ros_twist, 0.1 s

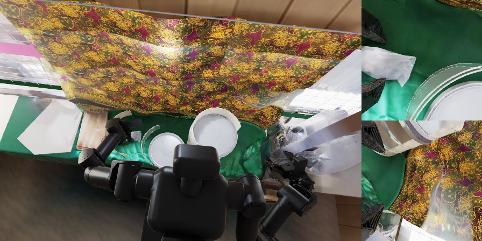R 261 -446 360, 75 30 -59, 35 -94 -4, 95. L 343 408 20, 5 -12 -99, -91 -41 0, 70. Camera -32 41 1500, 34 2 -94, 12 -99 2

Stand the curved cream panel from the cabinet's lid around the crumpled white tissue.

right_twist: {linear: {x: 0.000, y: 0.000, z: 0.000}, angular: {x: 0.00, y: 0.00, z: 0.00}}
right_gripper: {position: 0.095}
left_twist: {linear: {x: -0.004, y: 0.043, z: 0.263}, angular: {x: 0.09, y: -0.01, z: 0.20}}
left_gripper: {position: 0.068}
